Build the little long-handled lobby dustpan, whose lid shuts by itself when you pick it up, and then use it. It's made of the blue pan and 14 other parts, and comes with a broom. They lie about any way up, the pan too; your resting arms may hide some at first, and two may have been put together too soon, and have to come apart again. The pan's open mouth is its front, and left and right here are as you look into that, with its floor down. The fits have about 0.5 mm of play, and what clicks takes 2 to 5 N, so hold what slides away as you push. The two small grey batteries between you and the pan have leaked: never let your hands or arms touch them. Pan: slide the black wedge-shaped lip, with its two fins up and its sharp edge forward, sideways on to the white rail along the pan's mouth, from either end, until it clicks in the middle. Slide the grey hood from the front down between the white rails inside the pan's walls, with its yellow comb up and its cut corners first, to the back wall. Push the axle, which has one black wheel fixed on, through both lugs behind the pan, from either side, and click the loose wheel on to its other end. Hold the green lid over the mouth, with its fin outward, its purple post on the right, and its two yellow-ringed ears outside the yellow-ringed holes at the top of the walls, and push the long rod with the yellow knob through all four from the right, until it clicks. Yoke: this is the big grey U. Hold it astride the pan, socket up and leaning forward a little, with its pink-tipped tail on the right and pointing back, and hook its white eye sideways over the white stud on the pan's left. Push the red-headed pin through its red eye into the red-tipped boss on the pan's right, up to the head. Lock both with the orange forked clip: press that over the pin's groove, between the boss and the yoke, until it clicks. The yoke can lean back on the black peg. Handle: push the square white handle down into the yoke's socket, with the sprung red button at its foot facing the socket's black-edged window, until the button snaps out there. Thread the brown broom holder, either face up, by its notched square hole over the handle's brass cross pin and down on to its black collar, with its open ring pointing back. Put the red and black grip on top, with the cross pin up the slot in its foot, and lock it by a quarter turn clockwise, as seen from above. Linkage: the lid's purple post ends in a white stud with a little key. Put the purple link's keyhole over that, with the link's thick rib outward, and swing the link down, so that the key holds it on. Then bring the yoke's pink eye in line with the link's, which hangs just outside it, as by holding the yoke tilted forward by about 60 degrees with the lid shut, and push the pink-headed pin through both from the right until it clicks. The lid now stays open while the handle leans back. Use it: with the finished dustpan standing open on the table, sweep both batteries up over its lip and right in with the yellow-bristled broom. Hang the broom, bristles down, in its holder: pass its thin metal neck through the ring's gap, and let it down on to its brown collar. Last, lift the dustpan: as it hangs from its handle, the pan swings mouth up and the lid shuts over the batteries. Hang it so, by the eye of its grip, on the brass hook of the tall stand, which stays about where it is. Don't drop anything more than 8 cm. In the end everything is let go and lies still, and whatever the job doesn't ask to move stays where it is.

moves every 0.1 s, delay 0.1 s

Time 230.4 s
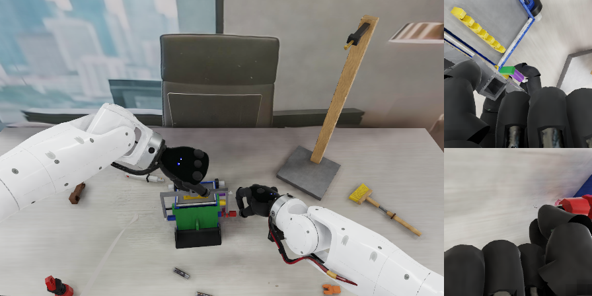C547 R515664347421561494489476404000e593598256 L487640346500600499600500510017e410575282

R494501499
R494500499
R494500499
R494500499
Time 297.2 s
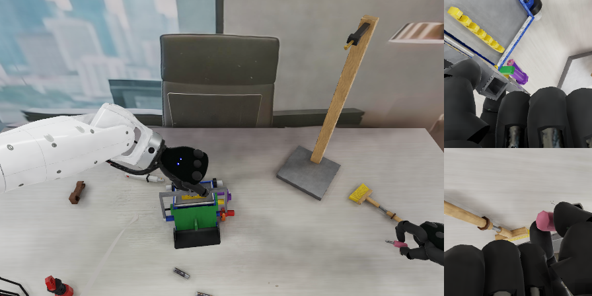C547 R612659319439577517472498404011e621569224 L486640346499600500599501510016e408562286

R464499514499496502492 L502499489510500500490
R463500514499496501492 L502500488510500500490
R464500515499496501492 L502500488510500501490
R463499514499495501492 L502501488510500501490
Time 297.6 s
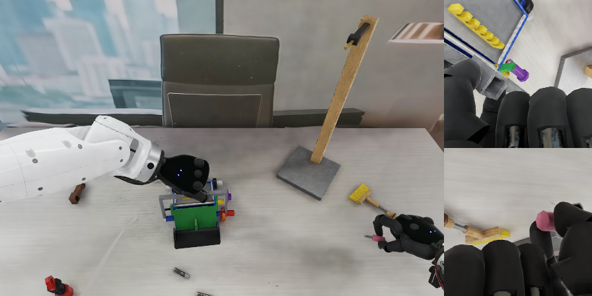C547 R599659324437577511477496403011e620572225 L487640343498599515599501511016e402562282

R464499515499496501492 L502501487509501500490
R463499515499496501492 L501501487509501500490
R463499515499496501492 L501502487509500500490
R463498515499496502492 L502503487509500500490
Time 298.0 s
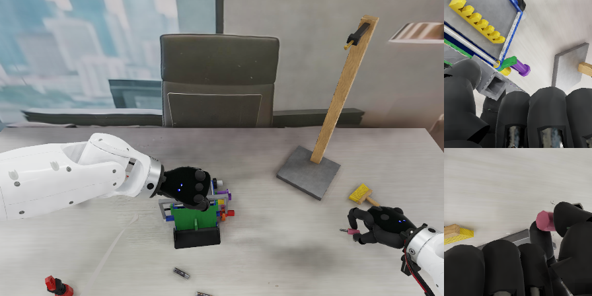C547 R586660328437577506483493402011e618577227 L487640339496595530599501511016e397562277

R463498515499495502492 L502503487509500500490
R463499515499495501492 L502503487509500501490
R463498516499496501492 L502504487509500501490
R462498516499496501492 L502505487509500500490e493509488
